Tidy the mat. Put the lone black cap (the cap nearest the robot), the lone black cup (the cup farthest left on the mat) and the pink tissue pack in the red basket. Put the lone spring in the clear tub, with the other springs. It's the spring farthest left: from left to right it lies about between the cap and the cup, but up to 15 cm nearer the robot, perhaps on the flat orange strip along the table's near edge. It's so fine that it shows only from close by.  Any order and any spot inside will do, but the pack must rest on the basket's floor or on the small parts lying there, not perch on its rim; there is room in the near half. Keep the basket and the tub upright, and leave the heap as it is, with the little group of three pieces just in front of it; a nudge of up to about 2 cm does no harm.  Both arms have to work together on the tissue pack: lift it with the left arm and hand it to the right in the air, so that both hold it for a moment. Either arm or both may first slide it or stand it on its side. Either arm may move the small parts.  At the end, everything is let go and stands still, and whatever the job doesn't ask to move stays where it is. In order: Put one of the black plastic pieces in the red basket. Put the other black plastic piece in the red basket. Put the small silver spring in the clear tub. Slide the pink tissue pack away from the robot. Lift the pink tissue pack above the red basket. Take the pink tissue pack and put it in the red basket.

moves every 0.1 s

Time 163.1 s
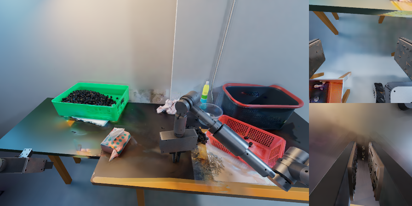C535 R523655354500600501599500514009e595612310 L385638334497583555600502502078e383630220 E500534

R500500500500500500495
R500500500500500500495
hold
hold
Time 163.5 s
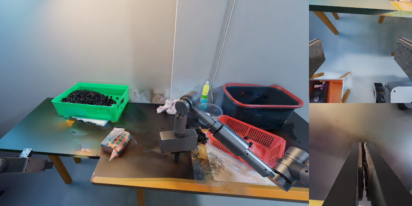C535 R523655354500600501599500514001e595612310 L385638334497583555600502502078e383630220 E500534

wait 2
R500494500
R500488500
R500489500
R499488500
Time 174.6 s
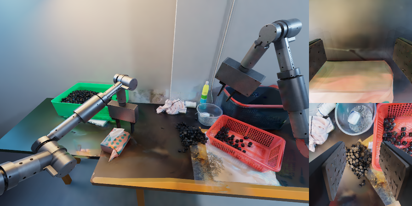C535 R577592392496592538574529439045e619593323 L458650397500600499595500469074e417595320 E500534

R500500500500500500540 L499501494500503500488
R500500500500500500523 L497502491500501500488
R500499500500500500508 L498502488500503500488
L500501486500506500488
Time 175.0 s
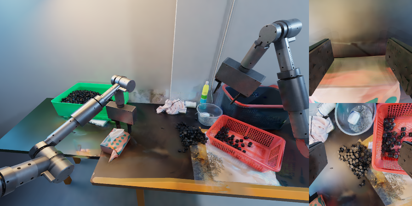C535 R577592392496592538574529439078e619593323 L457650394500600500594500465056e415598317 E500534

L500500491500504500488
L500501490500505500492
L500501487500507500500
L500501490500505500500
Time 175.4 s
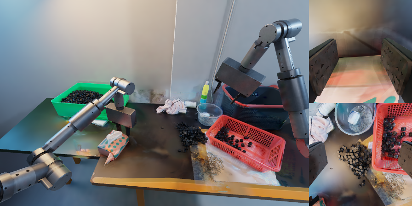C535 R577592392496592538574529439078e619593323 L457650389500600500591500458047e414602315 E500534

L499501490500505500500
L499500487500506500500
L500501491499504500500
L499501491500505500500
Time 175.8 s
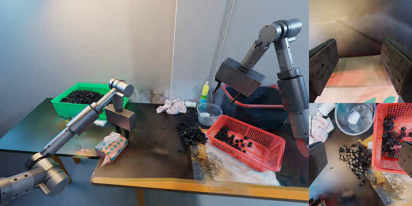C535 R577592392496592538574529439078e619593323 L457650385500600500587500451046e413605312 E500534

L498500487500507500500
L499501491500505500500
L498501491500505500500
L497500487500507500500
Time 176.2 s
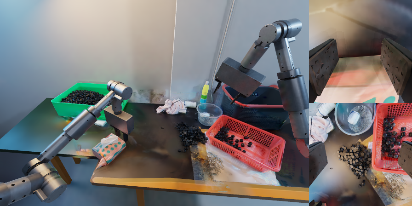C535 R577592392496592538574529439078e619593323 L456650381500600501582501443046e411608310 E500534

L498500491500504500500
L498501491499504500500
L497501487499507501500
L498501491500505500500
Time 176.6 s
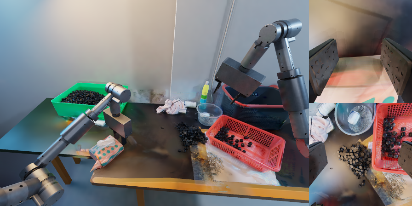C535 R577592392496592538574529439078e619593323 L455650376499600500577501436046e410610307 E500534

L497500491500505500500
L496500488500507500500
L497501491500504500500
L496501491500504500500
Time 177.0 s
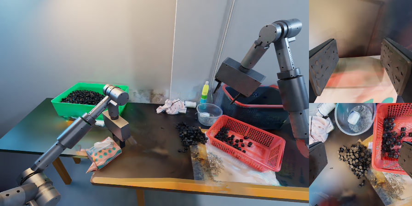C535 R577592392496592538574529439078e619593323 L454650372500600500572500430046e408613305 E500534

Re495503499 L496500488500507500500
Re495503499 L496500492500505500500
L495500492500503500500
L493500489500503500500
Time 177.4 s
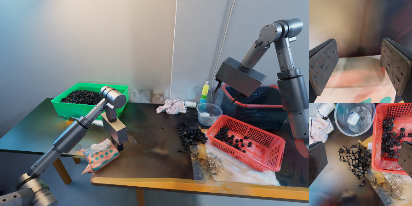C535 R578591392496592538573529438078e618593323 L453650368500600500566500425046e406615302 E500534

L495501493
L494501494
L491500492
L493500495
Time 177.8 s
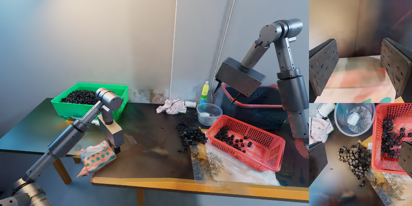C535 R578592392496592538573529438078e618593323 L450650365500600500565500424046e404617300 E500534

L500496501
L505491504
L505493504
L503492502500501500520
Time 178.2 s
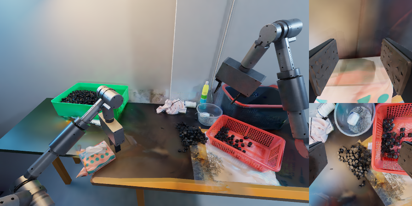C535 R578592392496592538573529438078e618593323 L451648366499600500565501424054e405616302 E500534

L501490501500501500520
L501491501
L501492501
L501492501
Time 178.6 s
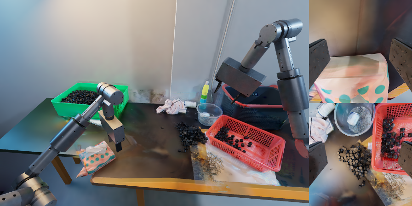C535 R578592392496592538573529438078e618593323 L451645366499600500564500423066e406614303 E500534

L501493501
L501495500
L500496500500499500511
L500495500500499500511
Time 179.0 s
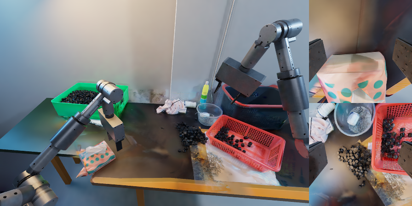C535 R578592392496592538573529438078e618593323 L452642366499600500565501424076e406614304 E500534

L501495500
L500496500
L500496500
L500496500
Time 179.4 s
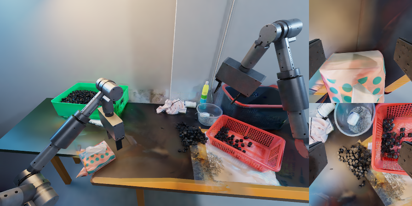C535 R578592392496592538573529438078e618593323 L452641366499600500565501424077e407613305 E500534

L500496500
L500497500
L500497500
L500497500
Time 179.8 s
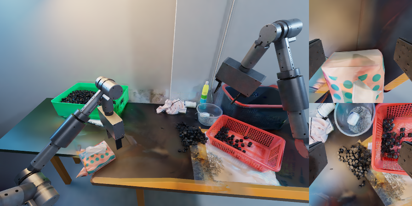C535 R578592392496592538573529438078e618593323 L452639366499600500565501424077e407612306 E500534

L500497500
L500497500
L500497500
L500497500
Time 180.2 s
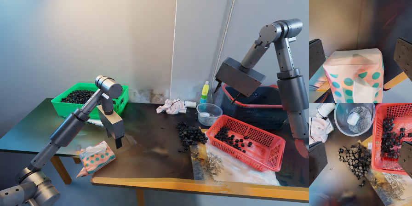C535 R578592392496592538573529438078e618593323 L452638366499600500565501424077e407612306 E500534

L500497500
L500497500
L501497500
hold
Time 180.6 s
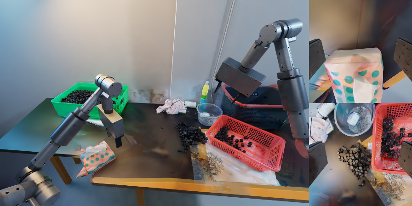C535 R578592392496592538573529438078e618593323 L452637366499600500565501424077e407612307 E500534

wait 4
L498499501e499499501
L494497505503499503500e496498502
L488494510507497506500e493497504
L483491515510496508500e489496505
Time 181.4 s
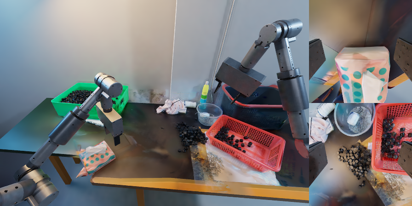C535 R578592392496592538573529438078e618593323 L448635369493600507567509426077e405610308 E500534

L478487519513496511500e486494506
L474483521516495513500e483493507
L472479522519494513500e480492507
L471474523521495514500e477491507
